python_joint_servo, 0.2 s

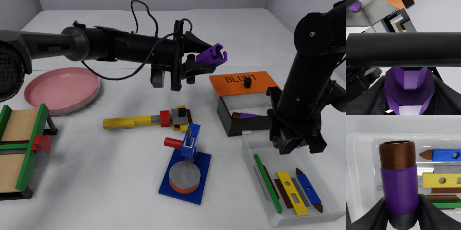R joints 13 104 -60 -2 52 98, 302 -251 68, -3 -1 -100, -100 -9 3, 30. L joints -22 149 -121 -90 63 -39, 460 -117 169, 1 -98 -19, 87 -8 48, 42. Camera -2 -16 427, 74 -4 -67, -5 -100 0
right.servo_j([0.220, 1.815, -1.042, -0.041, 0.904, 1.705])
right.gripper.move(0.030)
left.servo_j([-0.379, 2.593, -2.108, -1.566, 1.095, -0.688])
left.gripper.move(0.042)

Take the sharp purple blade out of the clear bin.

right.servo_j([0.139, 1.716, -1.017, -0.051, 0.946, 1.500])
right.gripper.move(0.000)
left.gripper.move(0.000)
